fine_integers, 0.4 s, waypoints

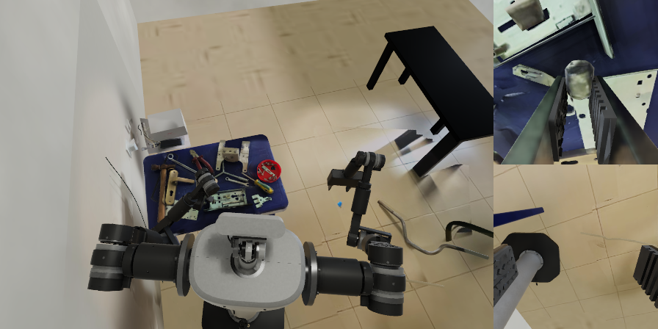R 482 -416 81, -1 3 -100, 1 -100 -3, 80. L 374 238 49, -2 12 -99, -97 22 5, 15. Camera -171 3 1401, 49 2 -87, 7 -100 2
48230,-41616,8099,-31160,-82,106,8000,37371,23800,4922,-19210,24066,1613,1547

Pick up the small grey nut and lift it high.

48431,-41815,8201,-31164,-77,101,8000,42731,13089,4741,-20379,26172,-3625,985
